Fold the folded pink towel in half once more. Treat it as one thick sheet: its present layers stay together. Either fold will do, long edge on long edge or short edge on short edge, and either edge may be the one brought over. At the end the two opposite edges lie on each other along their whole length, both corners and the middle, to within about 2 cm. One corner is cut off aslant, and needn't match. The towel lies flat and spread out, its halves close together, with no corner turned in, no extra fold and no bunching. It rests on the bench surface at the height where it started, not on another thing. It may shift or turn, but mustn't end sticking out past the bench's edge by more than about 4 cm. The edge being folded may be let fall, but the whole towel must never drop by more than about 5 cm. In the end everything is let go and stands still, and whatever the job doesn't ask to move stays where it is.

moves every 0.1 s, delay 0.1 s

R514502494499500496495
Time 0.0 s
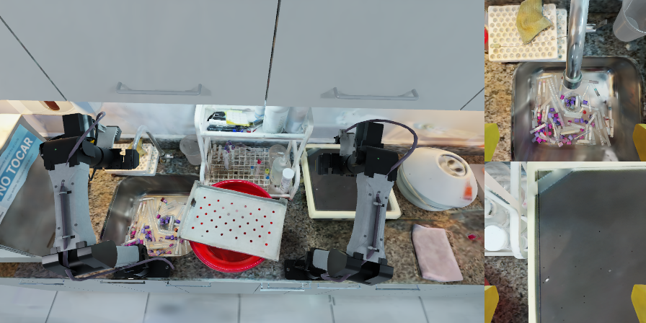C558 R583669351502588547600499499094 L405670355500588548600500501094

R528504488499501492495
R532505485498501491500
R534503482499499489493
R537502481499498488493
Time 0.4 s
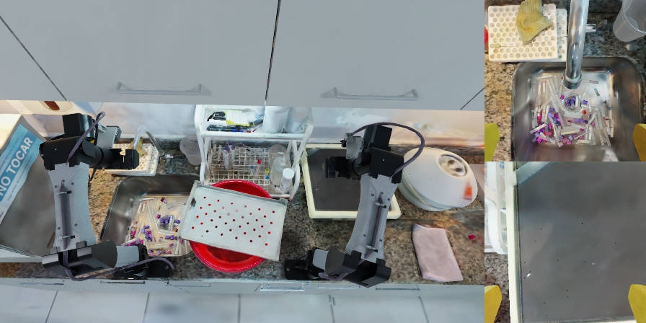C558 R591671348507589545600494496089 L405670355500588548600500501094

R541502480499498487500
R530501485499498489500
R530502485499497489493
R533503483499498489493
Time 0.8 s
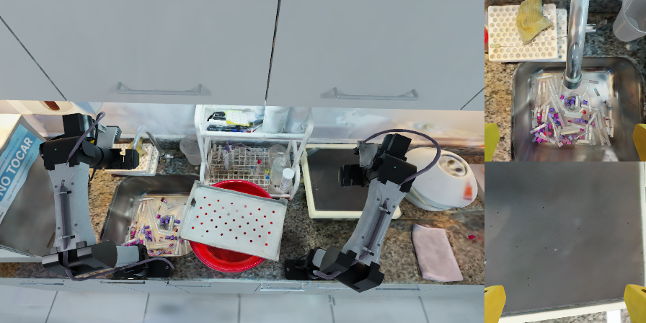C558 R602672343517589543599484495082 L405670355500588548600500501094

R539504480499498489500
R528503485499497491500
R527504486499496492492
R530504485499497492492
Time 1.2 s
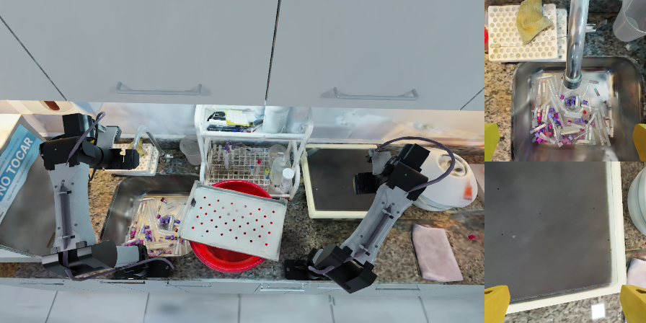C558 R614674337526588540596474494076 L405670355500588548600500501094

R535505482499498491500
R524504488499496494500
R523506489499496495493
R528508489500496495493
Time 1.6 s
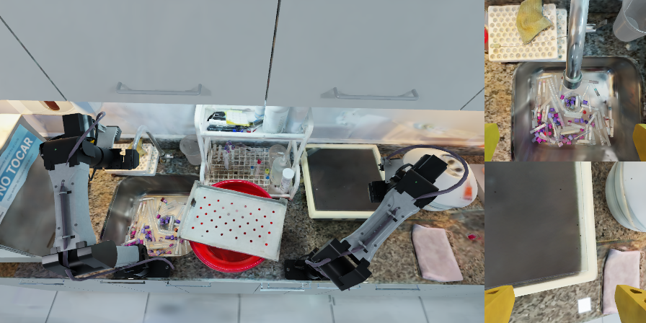C558 R625676331534586538594466494069 L405670355500588548600500501094

R534512486500497496500
R524511491499496498500
R524513492500496499493
R528513492501496499493
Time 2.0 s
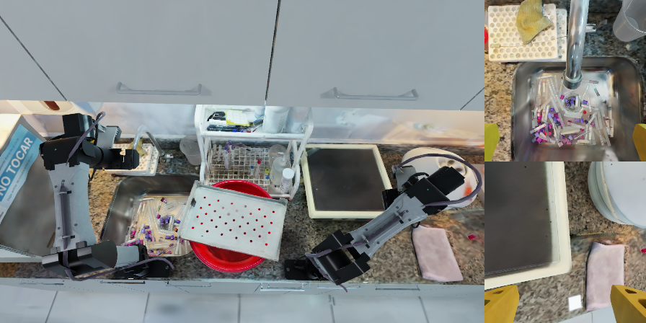C558 R636678326539585536592461494063 L405670355500588548600500501094

R534516488501497499500
R524514493500496501500
R523515493501496501495
R527515493502496501495
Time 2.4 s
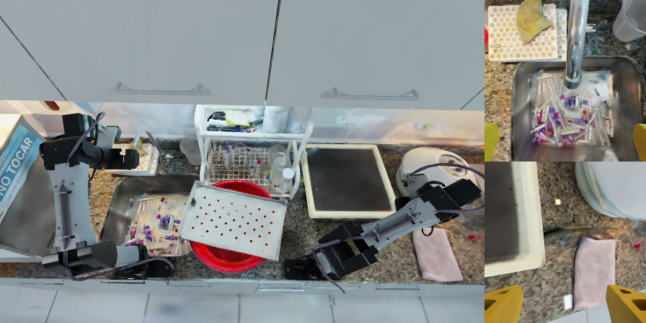C558 R646683321540584535591459494057 L405670355500588548600500501094

R533518490502497501500
R524516494502497501500
R525514495502497500495
R527514494503497500495
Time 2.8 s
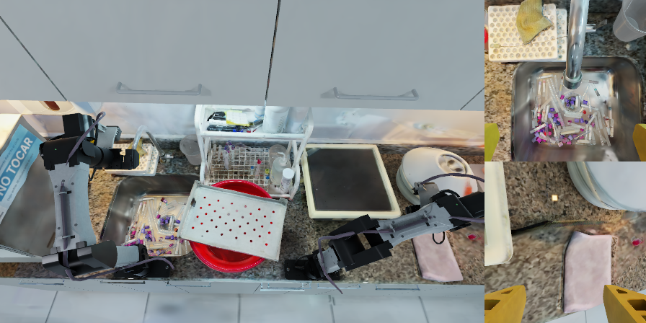C558 R656688317540585535591460494053 L405670355500588548600500501094

R533520492502498501500
R526514495502498501500
R526511496503498500500
R532508495504498498500
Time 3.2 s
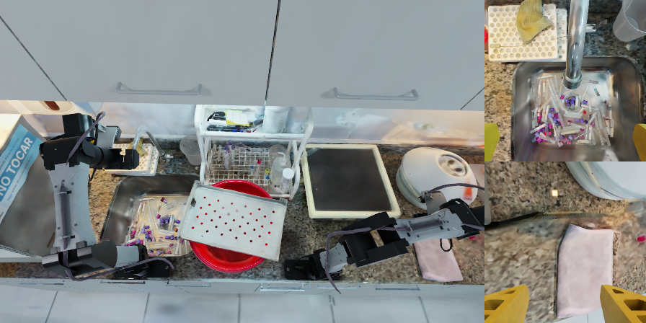C558 R664697314537586534593463494050 L405670355500588548600500501094

R538511493504498498500
R529509495503498499500
R528510496503498498492
R532509496503498498492
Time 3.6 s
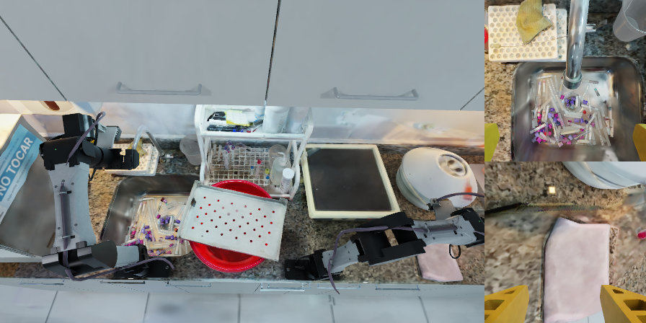C558 R674703310536587535593464494048 L405670355500588548600500501094

R538514493503499499500
R530512495503499499500
R529512495503499499500
R531511495504499499500
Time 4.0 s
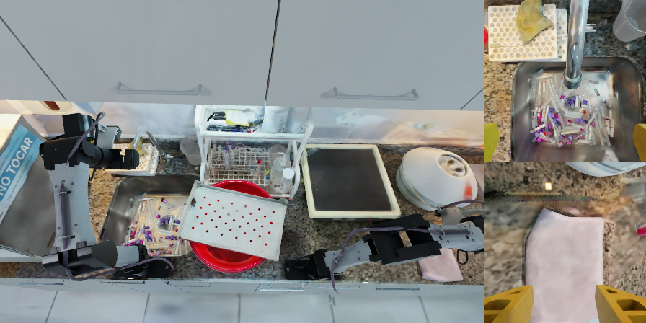C558 R683710307535587534594465494043 L405670355500588548600500501094

R538515493504499499500
R529514495503499500500
R529515495503499501492
R532514496503499501492
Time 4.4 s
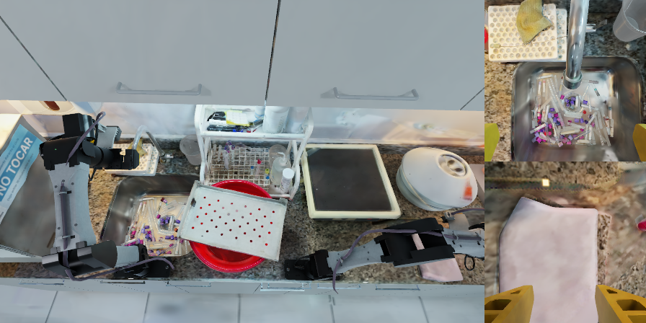C558 R692717304533588535594467493041 L405670355500588548600500501094

R533516494503499502500
R525517494503499503500
R521514495503499502500
R519508497504499501500
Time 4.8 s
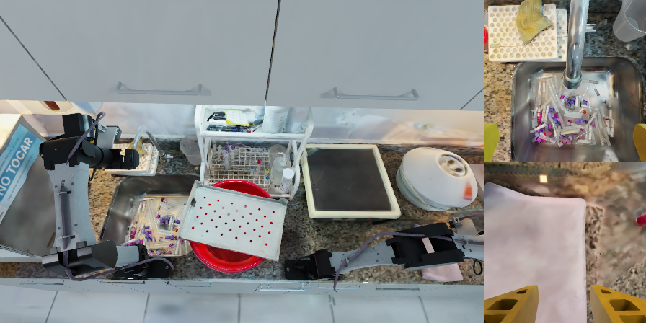C558 R701724302530589535595470493035 L405670355500588548600500501094

R517506498504499501500
R514506498503500501500
R512505499503500501500
R510504499503500501500
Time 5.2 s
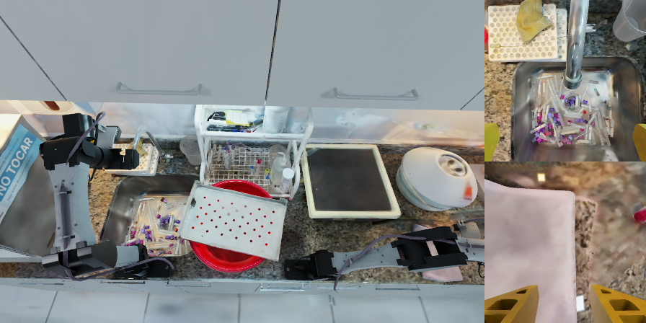C558 R706727301529589535596471493035 L405670355500588548600500501094

R510504499503500501500
R509504498503500501500
R509505498503499501500
R508503499503499500500
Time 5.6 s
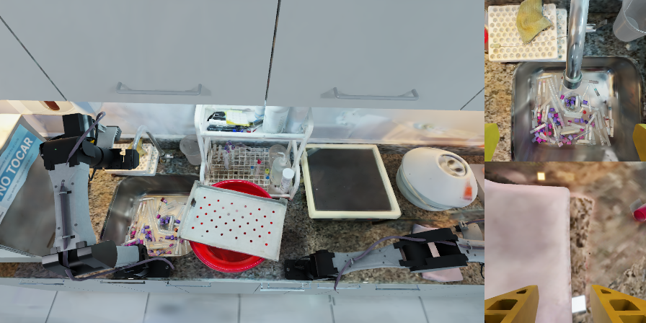C558 R708729300528589535596473492035 L405670355500588548600500501094

R506502500503499500500
R503500500503500500500
R503498501503500500500
R502499501503500500500
